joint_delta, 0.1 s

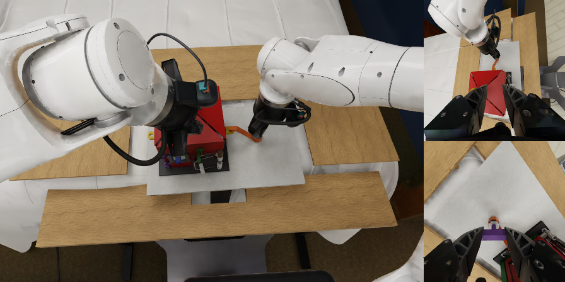R joints 35 -67 -52 -92 -63 -57 -8, 438 -111 97, 0 1 -100, -74 67 1, 40. L joints -66 -41 37 -124 -84 48 -34, 343 53 318, 33 -36 -87, -94 -8 -32, 27. Camera 89 34 735, 44 -2 -90, -4 -100 0

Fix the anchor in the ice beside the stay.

R565411390483922591728460
